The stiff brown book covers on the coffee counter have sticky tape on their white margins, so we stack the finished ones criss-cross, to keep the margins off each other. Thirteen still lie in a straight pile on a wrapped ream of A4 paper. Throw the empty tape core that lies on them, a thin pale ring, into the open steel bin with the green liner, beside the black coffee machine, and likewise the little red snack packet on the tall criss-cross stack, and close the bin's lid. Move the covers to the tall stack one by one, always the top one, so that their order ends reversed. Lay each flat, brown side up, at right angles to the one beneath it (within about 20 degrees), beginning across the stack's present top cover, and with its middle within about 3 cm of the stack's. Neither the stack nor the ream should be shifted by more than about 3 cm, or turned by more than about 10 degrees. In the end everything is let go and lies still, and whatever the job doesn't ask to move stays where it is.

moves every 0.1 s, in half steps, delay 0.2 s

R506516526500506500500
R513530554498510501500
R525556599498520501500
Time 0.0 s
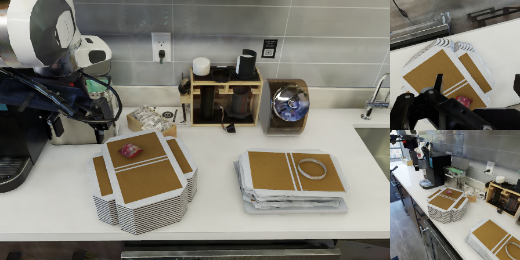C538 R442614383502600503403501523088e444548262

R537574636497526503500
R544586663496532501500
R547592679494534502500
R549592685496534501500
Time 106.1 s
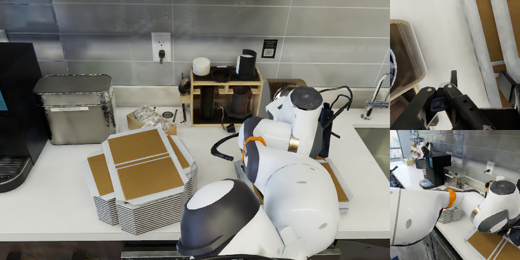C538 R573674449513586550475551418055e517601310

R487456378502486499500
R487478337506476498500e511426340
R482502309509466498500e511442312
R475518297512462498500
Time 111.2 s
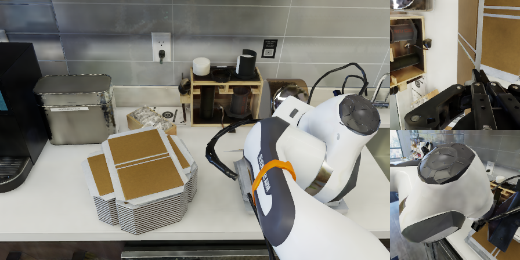C538 R553638412492576564508565424003e513585261

R340404505482490494498
R330432505485490494498
R326452506488490495498
R325470508491490495498
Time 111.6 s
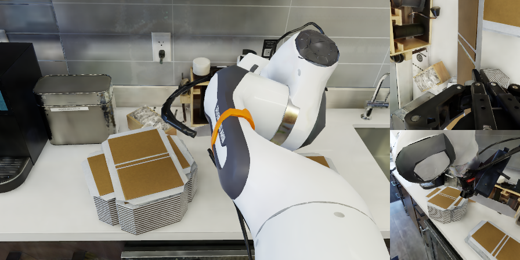C538 R528621415487581557516558420002e506574263

R323478509493490495498
R323482512496490495498
R322482517497492497498
R323478525500492497498
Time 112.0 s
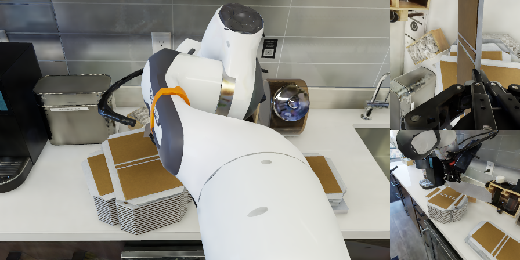C538 R498619417484585549525552418002e500568266

R322474530503490497498e478476542
R361492532506494498498e485482541
R398510530507496499498
R463524505508500501498
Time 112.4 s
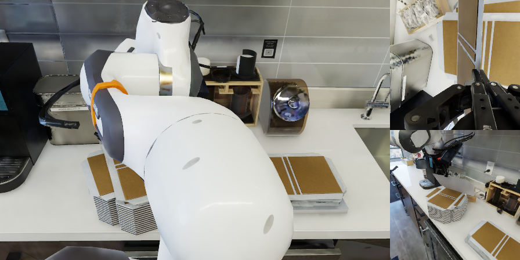C538 R468621417481588543532547418002e496563270

R509530480511504501498
R538536458514504501498
R546552439513504503498
R542560434513504503497
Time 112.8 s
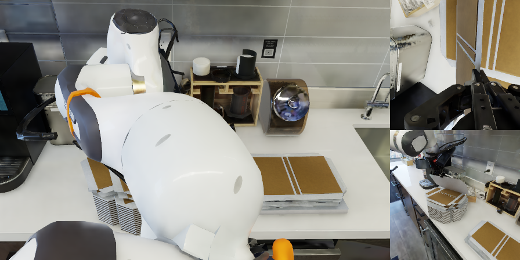C538 R458627417481588543534547419003e494562272

R534562438513502503497
R529560447513502503495
R525556456513502503495
R522550467513500503494
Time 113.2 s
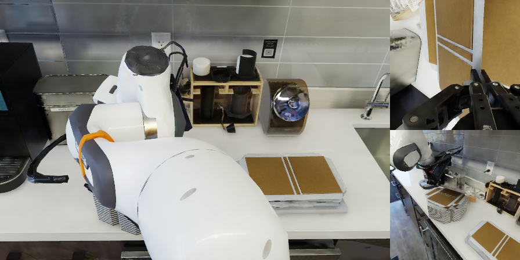C538 R463638408480587546533550420006e497566263

R519544476511500501493e517528468
R517538483511500501492
R514532489511500501492
R512526495510500500492
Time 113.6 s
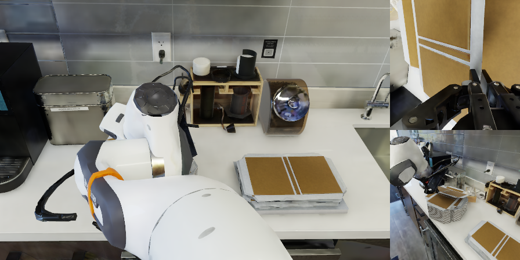C538 R465648402479585548532552421009e498568258

R511522501509500498491
R511518504507500499491
R512514508506502498491
R512512511507502496491
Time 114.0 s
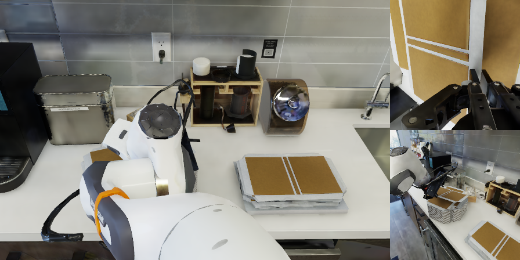C538 R465655400477584549531554422009e500569258

R510510512507500496491
R510502515509500495491
R510492518509500495492
R509482521509500495493
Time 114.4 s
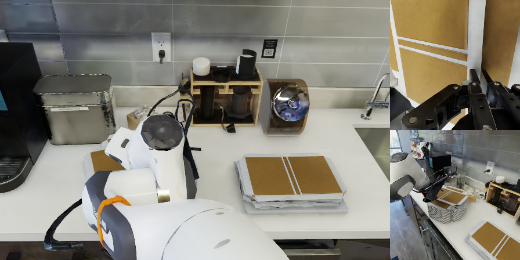C538 R466660398477584549530554421008e500569258

R509478524509500495493
R509476524510500497495
R508474525510500497500
R506474523509500498500
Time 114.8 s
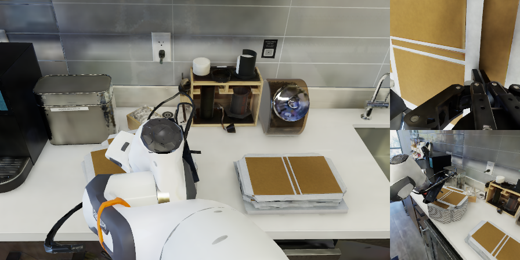C538 R466661398478585548531553421002e499569259

R505480519507502499500
R503486513
R501492507
R500496503
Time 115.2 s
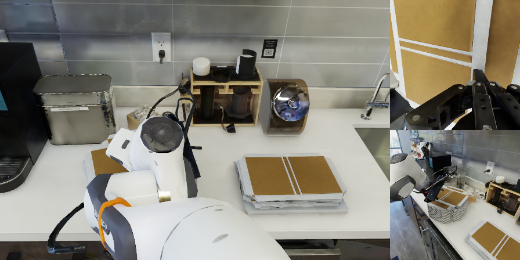C538 R467659400479583551532555423000e499569259

hold
hold
hold
hold
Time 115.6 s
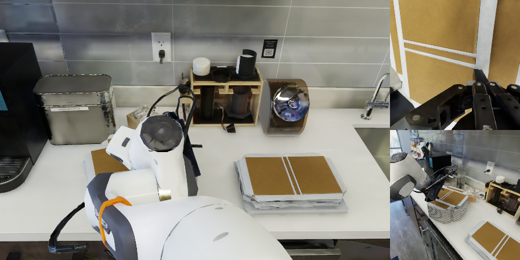C538 R467658401479583552531556423000e499569259

R499488498500498500540
R499476498500498500540
R497462497500498500540
R499454493497500500540
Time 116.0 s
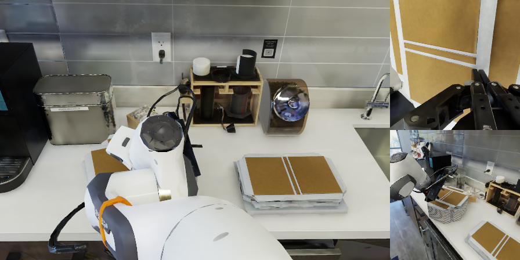C538 R467658401479583552531556423008e499569259

R506434485497500500532
R509416477497500503523
R551410496497510503513
R591410518497516503500
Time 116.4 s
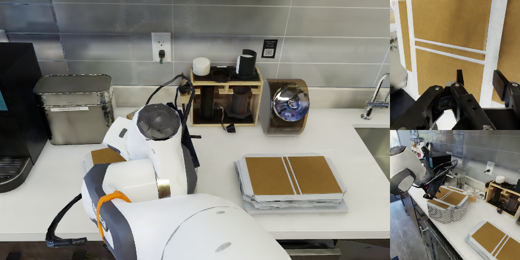C538 R467651402480583553532556424047e500570257

R637442555494526502500
R664472582493532501500
R678502602490534500500e507472606
R682518617489536499500e507470634
